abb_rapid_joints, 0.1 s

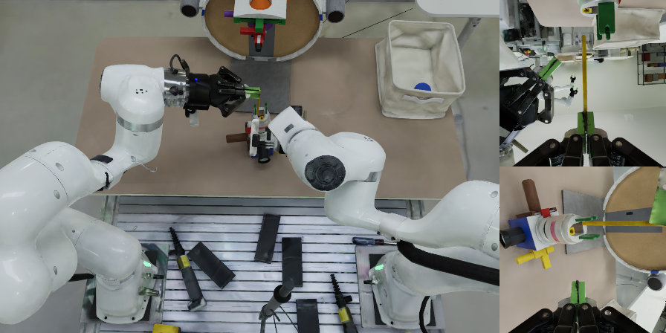R joints 42 -40 18 -153 -38 142 -5, 298 -55 246, 71 16 -68, 70 -5 72, 0. L joints -22 -37 -9 -151 -93 128 -70, 339 29 319, 13 -94 -30, 99 13 3, 4. Camera -245 18 1165, 42 2 -91, 2 -100 -1
T_ROB_R: MoveAbsJ [42.5,-39.6,17.6,-153.0,-38.3,142.1,-5.1], vmax, fine, tool0;
T_ROB_R: g_MoveTo 0.0;
T_ROB_L: MoveAbsJ [-21.8,-36.8,-8.8,-150.9,-93.1,128.4,-69.5], vmax, fine, tool0;
T_ROB_L: g_MoveTo 3.8;

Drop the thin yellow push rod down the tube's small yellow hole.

T_ROB_R: MoveAbsJ [42.6,-39.8,17.4,-153.1,-38.3,142.0,-5.2], vmax, fine, tool0;
T_ROB_R: g_MoveTo 0.4;
T_ROB_L: MoveAbsJ [-22.2,-34.0,-8.1,-149.8,-96.6,128.0,-67.6], vmax, fine, tool0;
T_ROB_L: g_MoveTo 0.0;
